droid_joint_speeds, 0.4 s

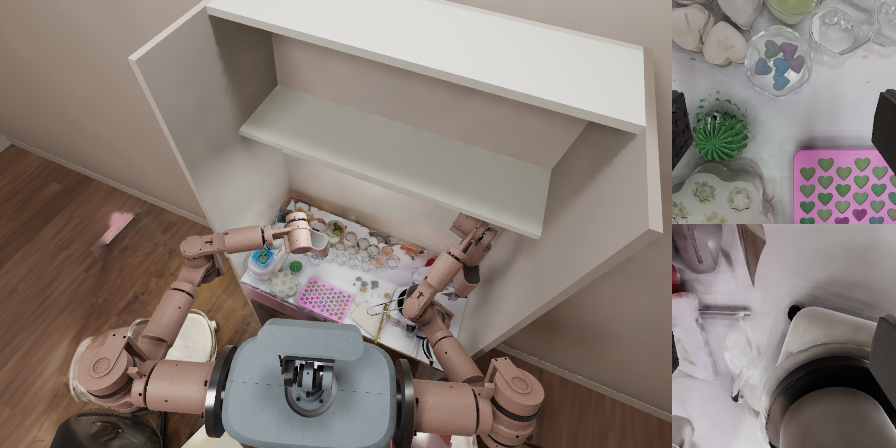R joints 150 -106 -53 -82 132 -123 -128, 422 -420 131, 0 1 -100, -100 2 0, 82. L joints 8 96 -2 -68 -70 81 -55, 520 67 121, 22 -8 -97, -34 -94 0, 81. Camera -103 -38 1274, 54 2 -84, 7 -100 2

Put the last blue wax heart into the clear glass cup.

done
